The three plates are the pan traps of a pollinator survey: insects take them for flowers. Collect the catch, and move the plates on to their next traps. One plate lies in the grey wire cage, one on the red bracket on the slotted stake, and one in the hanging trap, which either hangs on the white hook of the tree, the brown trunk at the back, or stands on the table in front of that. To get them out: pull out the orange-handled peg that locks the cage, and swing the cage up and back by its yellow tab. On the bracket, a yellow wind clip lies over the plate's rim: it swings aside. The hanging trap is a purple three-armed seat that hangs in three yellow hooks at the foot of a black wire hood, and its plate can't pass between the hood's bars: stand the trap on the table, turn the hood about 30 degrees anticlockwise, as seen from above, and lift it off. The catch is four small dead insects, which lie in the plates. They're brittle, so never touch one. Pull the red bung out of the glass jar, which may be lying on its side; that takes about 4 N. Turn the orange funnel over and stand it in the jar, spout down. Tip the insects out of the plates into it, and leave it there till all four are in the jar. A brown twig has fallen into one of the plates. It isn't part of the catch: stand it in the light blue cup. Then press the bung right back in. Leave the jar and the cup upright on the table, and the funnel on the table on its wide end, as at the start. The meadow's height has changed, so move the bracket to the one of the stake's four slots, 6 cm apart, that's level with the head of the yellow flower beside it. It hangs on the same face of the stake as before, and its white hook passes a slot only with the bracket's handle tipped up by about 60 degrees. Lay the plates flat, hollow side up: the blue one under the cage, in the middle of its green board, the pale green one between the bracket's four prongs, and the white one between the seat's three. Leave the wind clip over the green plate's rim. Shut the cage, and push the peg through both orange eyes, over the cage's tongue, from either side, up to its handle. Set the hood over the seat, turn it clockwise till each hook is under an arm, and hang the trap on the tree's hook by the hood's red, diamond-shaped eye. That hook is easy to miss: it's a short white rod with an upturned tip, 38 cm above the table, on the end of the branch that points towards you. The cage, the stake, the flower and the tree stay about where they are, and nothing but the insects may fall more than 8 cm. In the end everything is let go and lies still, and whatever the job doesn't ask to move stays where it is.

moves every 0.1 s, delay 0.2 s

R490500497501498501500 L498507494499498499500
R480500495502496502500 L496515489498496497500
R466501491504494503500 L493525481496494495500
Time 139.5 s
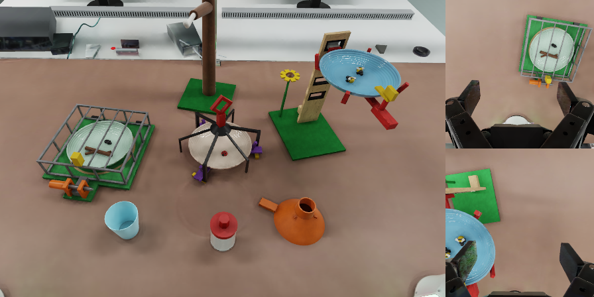C549 R631567431502600503600498510085e636514310 L379561420499600498600501501085e374514306

R455501487505492505500 L491531474496491493500
R449501481505491506500 L490534469496490492500
R462499481504493505500 L493523473498491494500
R463498480505493505500 L495523471499491493492
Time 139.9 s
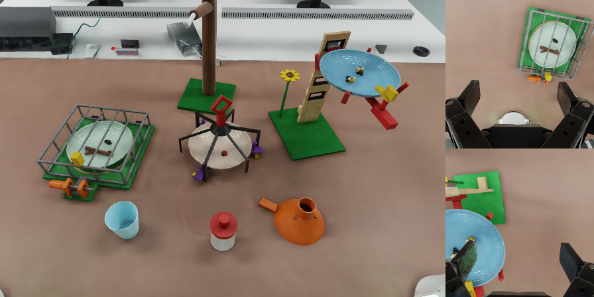C549 R622568430500600505599499515085e635513309 L376569417502600492600498505085e374514305

R461498481505493506500 L498524469499490493492
R455499480506491507500 L497529466498489492492
R462500482505492506500 L498524471498491493500
R461499481505492506500 L498526470498490492500
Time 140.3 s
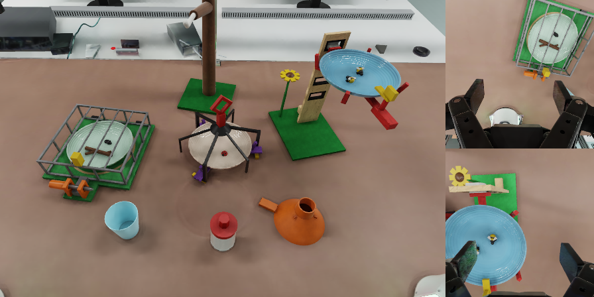C549 R611567427496600509598502521085e634512303 L374578411508599488599493513077e373513300

R459499481505492506500 L499527470498489492500
R454498480506491506500 L498531468498488491500
R463498482505492505500 L499524472499490493500
R462497482505492505500 L500525472499489492493
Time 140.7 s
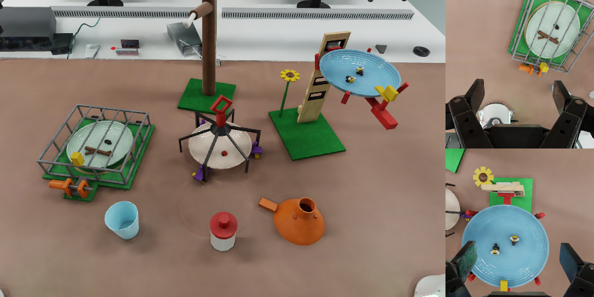C549 R599567423491599512596506528085e633512299 L372587403516598485597488522077e372512295

R460496481505491506500 L502525471499488492493
R455496481506491507500 L502529469498487491493
R463497483505492506500 L502523473499489492500
R463497482505492505495 L502524473499489492495
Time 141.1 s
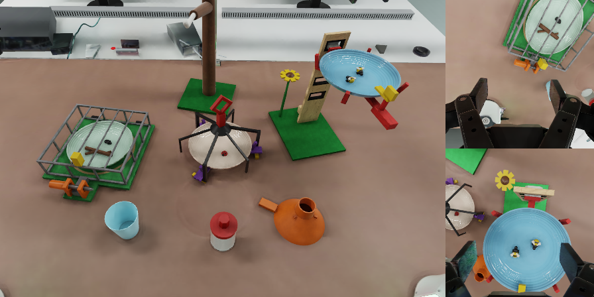C549 R587566420486598516593508535085e633511295 L371596396524595482593482531070e371511291

R461497482505491506495 L503526472499488491495
R456496481505491506495 L504529470498487490495
R464497483504492506500 L504523475499488492500
R463496482505492506500 L505523475499488491500
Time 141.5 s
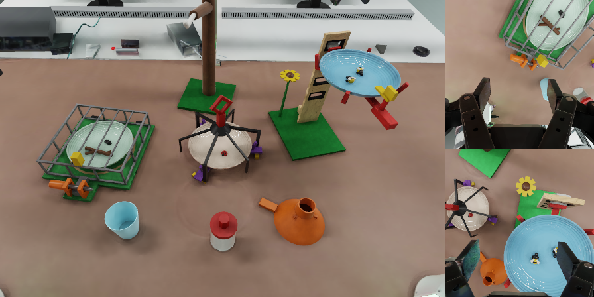C549 R577566417481597518590510542080e633511292 L371604390532593481589478539065e370511289

R461496482505492506500 L506524475499488491500
R457496481506491506500 L506527474499487490500
R465497483505492505500 L505521478500489491500
R464497482505492505500 L506521479500489491491
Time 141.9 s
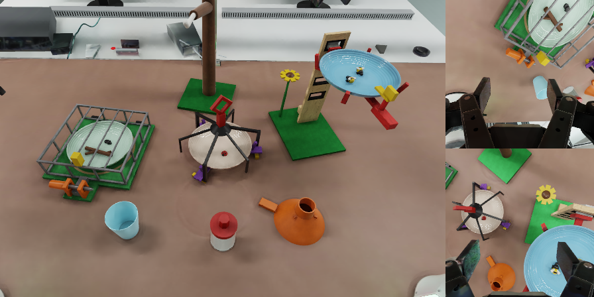C549 R563565413475595520586512549080e632511291 L371615382543589481581472551065e369511287

R462496482505492506500 L507522479501489490491
R457496481505491507500 L508525478501488489492
R465497483504492506500 L506520481502490491500
R464498483505492505500 L506520482501490491496
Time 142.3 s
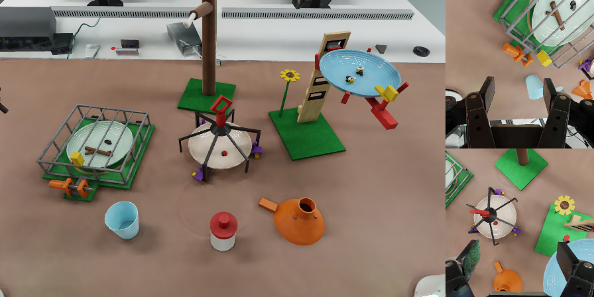C549 R551565409470593522582513556080e631511290 L372624376552584483572468561056e369511286

R462498484505492506500 L507521484501489490500
R456498483505491506500 L508524484501488489500
R464499485504492505500 L505521487502491491500
R462500486504492506500 L504524488501490491496
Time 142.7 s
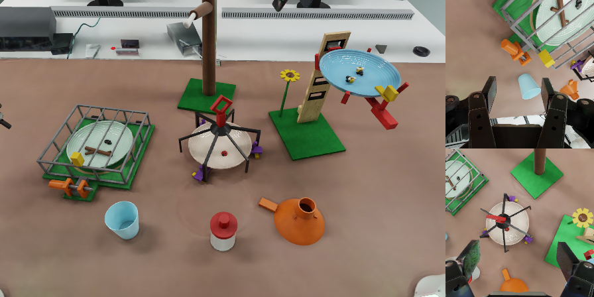C549 R540564405464590524577514562080e631511289 L374631371561578487562463569052e368511286

R459501487504491506500 L505525489501490491500
R454502487505491507500 L505529489500488489500
R461502489504492506500 L504525491501491491500
R460503489504492506500 L503526492501490491495
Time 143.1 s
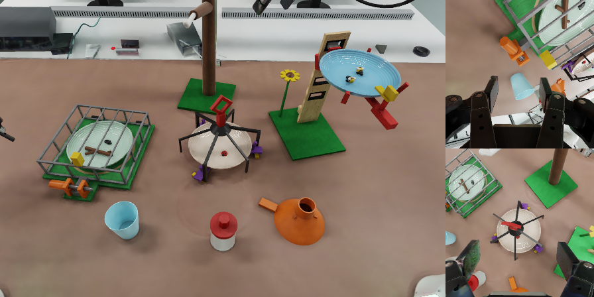C549 R529563401459587525572514568080e630511289 L376638366569572493551458575048e367511288

R458503489504491506500 L503526493501489491495
R453502487504491506500 L504528492500488490495
R461502489503492505500 L503524493501491492500
R459503489503492505495 L503525493501491492500
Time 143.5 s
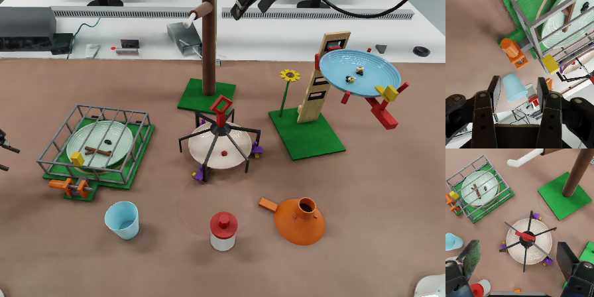C549 R517564397453584526566514574080e628511291 L378645363576565500539455581043e365512293

R457503490504491506495 L503526495501489491500
R451503489504490507500 L504528494501488490500
R458503491503492506500 L503524494501490492500
R457504491503492506500 L509523495501492493494
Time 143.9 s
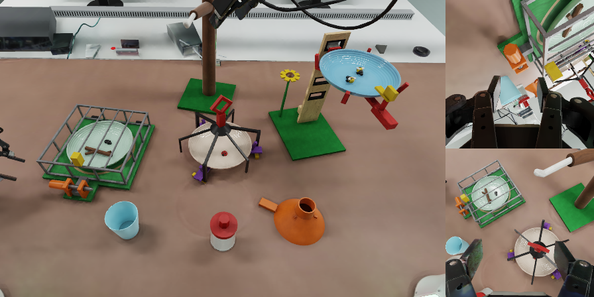C549 R506566393448582526560513579075e626512293 L379652361581558508526453584043e363514301

R455505491503491506500 L515520499501494493494
R451507490504490506500 L521520501502494493494
R458505492503492506500 L520517501502496494500
R458508492503492506500 L520514501501498496500
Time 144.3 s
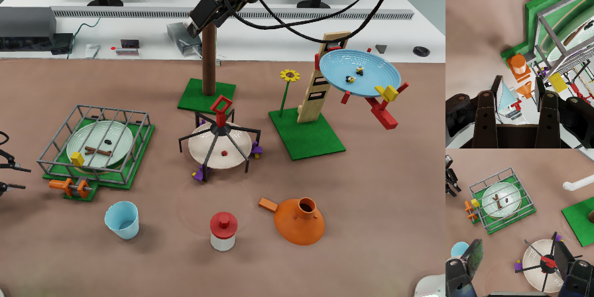C549 R495569390443579525553512584075e623513297 L381660360583553514516452586037e361517310

R457509492504492506500 L520511502
R452511491504491506500 L520508505
R459509492504492505500 L517506505
R459512493504493505500 L511504504
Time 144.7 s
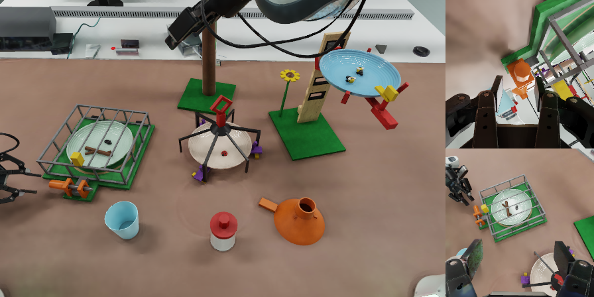C549 R484573386438575523547512588075e619514302 L386664360585550516512452587037e360520317

R459515494504493504500 L506503502
R457519493505492504500 L503502502
R463515495504493504500 L503502503
R463519496505493504500 L503502503
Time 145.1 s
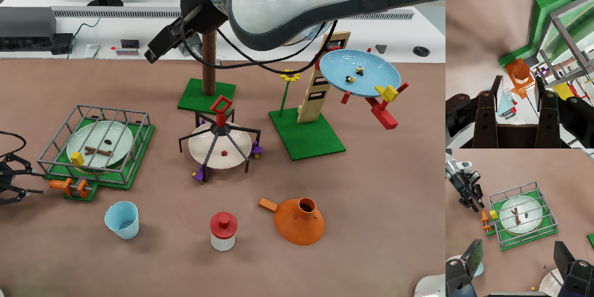C549 R474578383434572521541511591075e615516307 L389665360585549516512452587037e361520318

R464522497505493504500 L502502503
R462526495505493504500 L503502503
R467521495504494504500 L503502503
R467523496504494504500 L503502503
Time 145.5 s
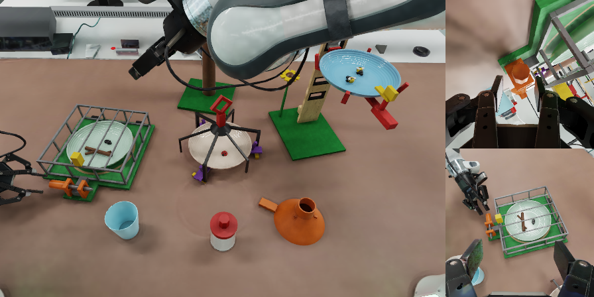C549 R465586380430569519535509593075e609520313 L389665360585549516512452587037e361520318

R467525496504494504500 L503502502
R466529496505494504500 L503502502
R471524496504495503500 L502502501
R471527496504495503500 L502502501
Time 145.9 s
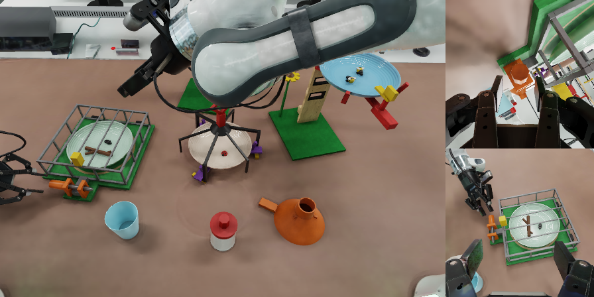C549 R457595378428567518530508595075e604525318 L389665361585549517511451587037e361520318

R471528497504495504500 L502502501
R470532498504494504500 L502502501
R474526499504495503500 L502502501
R473528499503495503500 L502502500
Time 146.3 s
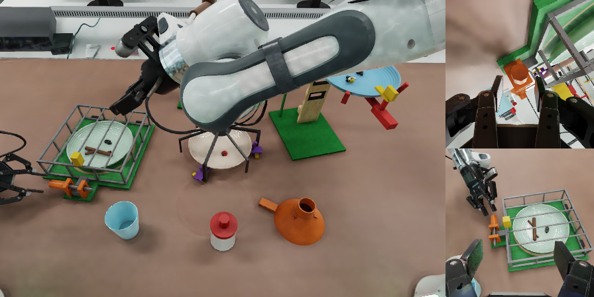C549 R451605376426565516526506596075e598530323 L389665361585549517511451586037e361520318

R473530498504496504500 L502501500
R471533497504495504500
R475527497503496504500
R474529497503496504495
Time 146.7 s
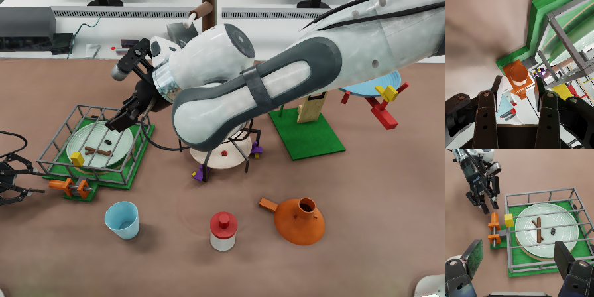C549 R445616374424563514523505597075e592537328 L390666361585549517511450586037e361521319

R473530498504496504495
R471533497504495504500
R475526497503496504500
R472528499503496504500
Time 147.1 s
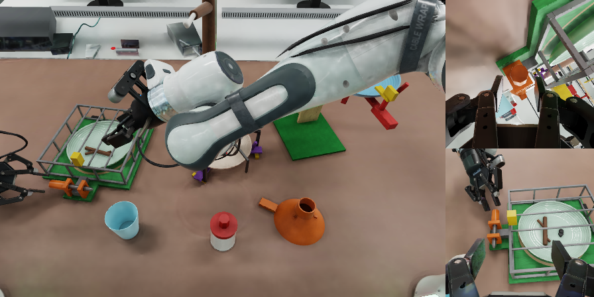C549 R440627373423562513519503598070e587545332 L390666361585549517511450586037e361521319

R470528500503496504500
R468528500503496504500
R463529501503497504500
R459529503503498504500
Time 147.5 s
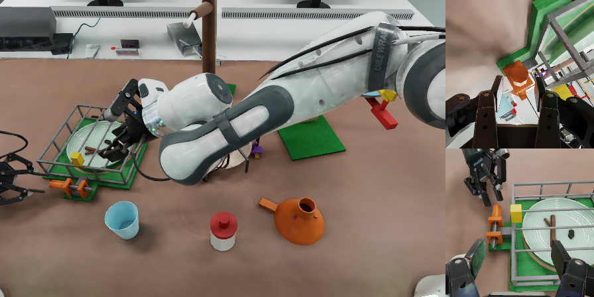C549 R435637371422561511516502599070e581555334 L390666361585549517512450586037e361521319

R465521504503499504500
R463519506503499503500
R464516508503499502500
R469512508503499501500
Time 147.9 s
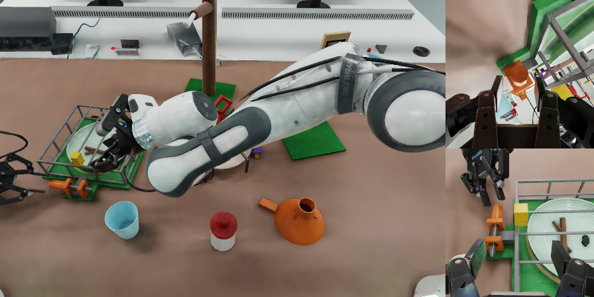C549 R426646371420559510514502599070e575567334 L390666361585549517512450586037e361521319

R471511508
R474510507
R476508506
R479507505
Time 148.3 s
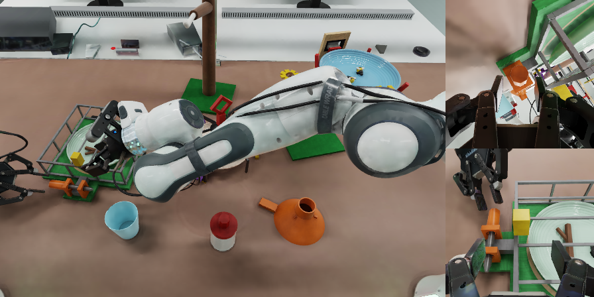C549 R419651372420559511514501599070e570577332 L390666361585549517512450586037e361521319

R482505505
R484504504
R486504504
R486504503
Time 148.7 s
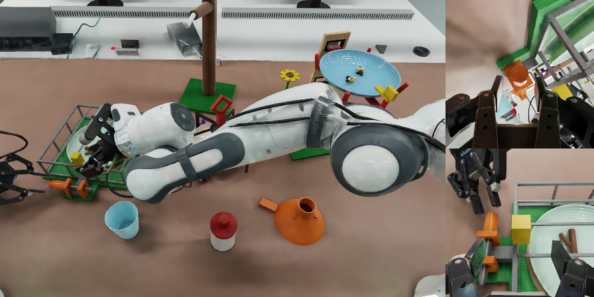C549 R415654372420558511514501599070e567584329 L390666361585549517512450586037e361521319

R487504503
R488503503
R491501502
R493500502
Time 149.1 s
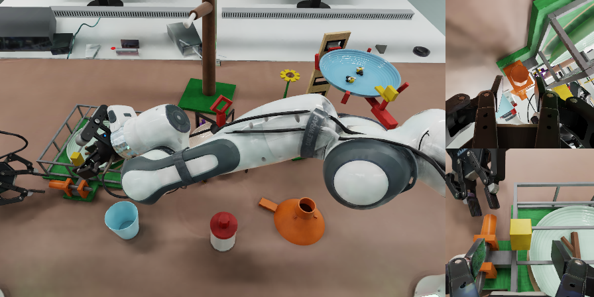C549 R412656373420558511514501599070e565590327 L390666361585549517512450586037e361521319

R495499501
R496498501
R497498501
R497498500
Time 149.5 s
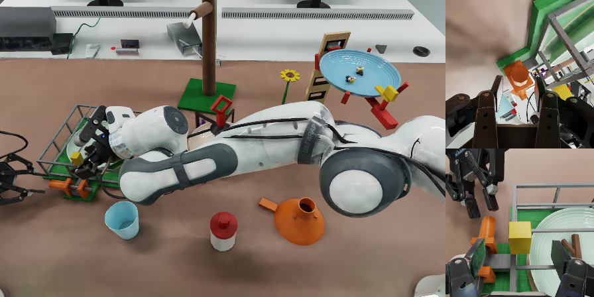C549 R411656373419558511514501599070e565593326 L390666361585549517512450586037e361521319

R497499500
R498499500
R498499500
R498499499
R498499500
R498499499
R498499499
R498499499
R498499499 L504503501
R498499499 L509506502
R498500500 L513508502
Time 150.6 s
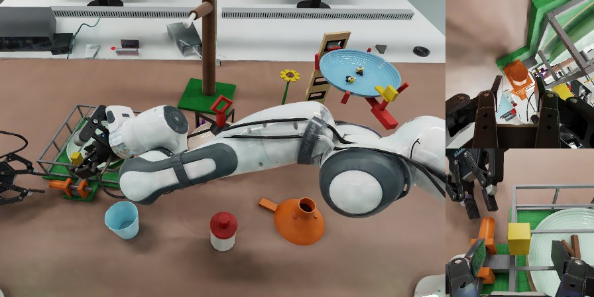C549 R410656373419558511514501599070e565593326 L390665361585549517511450586037e361520319

R498500500 L513510501
L512511500
L507510500
L506511500
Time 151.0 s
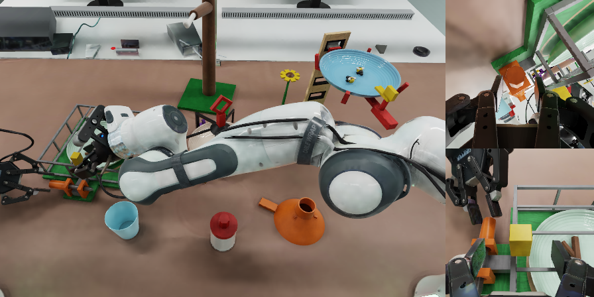C549 R410656373419558511513500599070e564593326 L393666362585550518511450586037e362520319

L506512500
L507513500
L507514499
L505514499
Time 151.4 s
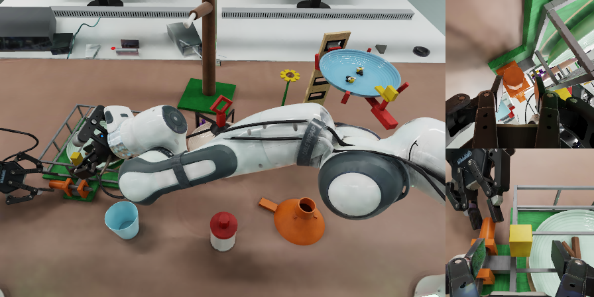C549 R410656373419558511513499599070e564594325 L395666363585550519511450586037e363520319

L503513499
L501512499
L500511499
L500510500
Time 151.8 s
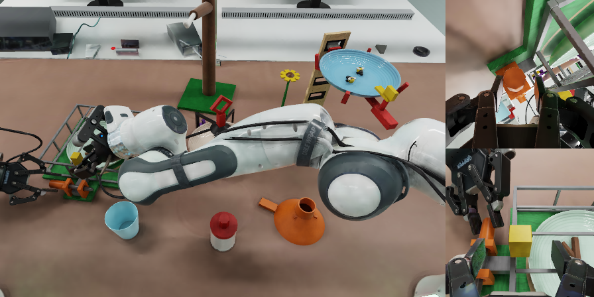C549 R410656373419558511513499599070e564594325 L397667363585550518511450586037e364521320

L500510500
L500507502
L499505504
L499503505
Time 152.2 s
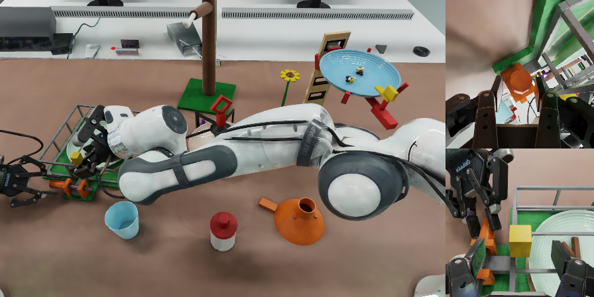C549 R410656373419558511514500599070e564594325 L397669362585550518511450586037e363522322

L499503505
L499503505
L500503504
L500503504
L500503504
L500503504
L500503504
L500503504
L500502503
hold
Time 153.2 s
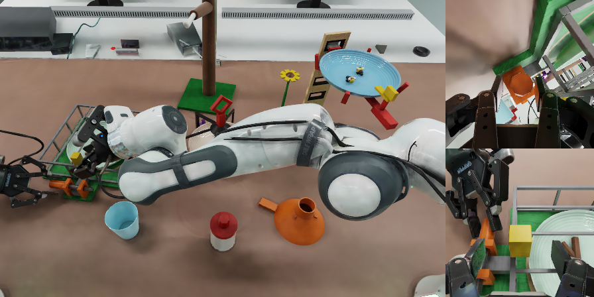C549 R410656373419558511514500599070e564594325 L397670362585550517512450586037e363522323

hold
L500498501
L501498501
L501497500
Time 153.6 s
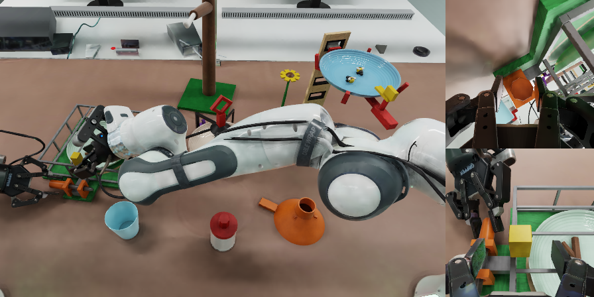C549 R410656373419558511514500599070e564594325 L397670363585550517512451586037e363523324

L501498500
L501498500
L501498500
L501498500
L501498500
R500500500500500500460 L501498500501500499464
R500500500500500500460 L500498500501500500464
R500500500500500500460 L500499500500499500465
R500500500500500500460 L499499500500499500477
R500500500500500500461 L499499499500499500477
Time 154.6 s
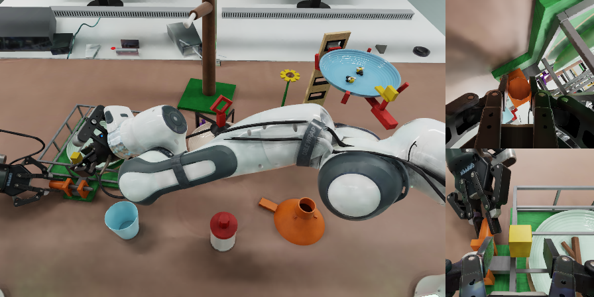C549 R410656373419558511514500599047e564594325 L397670363585550517512450586024e363523324

R500500500500500500471 L499499499500500500477
R500500500499500500478
R500500500499500500478
R500500500499500500478
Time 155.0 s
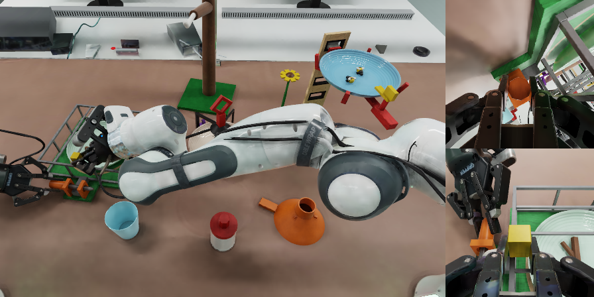C549 R410656373419558511514500599022e564594325 L397670363585550517512450586024e363523324

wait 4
R500503499
R499506499
R499506499 L491499501
R499506499 L483499502
R499506499 L472498504
R499506499 L463498505
R499506499 L459498506
R499506499 L460499505
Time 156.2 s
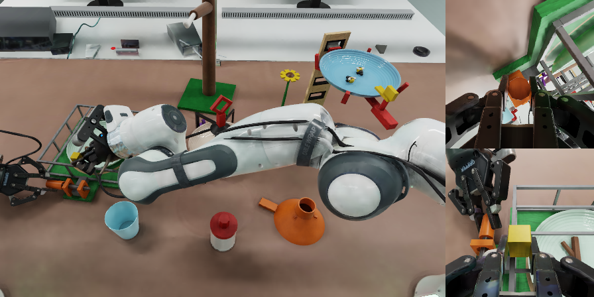C549 R410656373419558511514500599022e564594325 L393670363585550518512450585023e362523324

R499506499 L472500503
R500506499 L476500503497501499490
R500506499 L479500503497501499490
R500506499 L479499503497501499490
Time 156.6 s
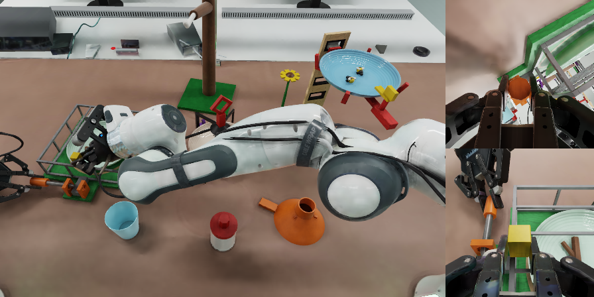C549 R410656373419558511514500599022e564595325 L384670365584550519511448585023e359524324

R500506499 L481499502497501498490
R500506499 L483499500497501498490
R500506499 L485499499496501498490
R500506499 L487499499496501499490
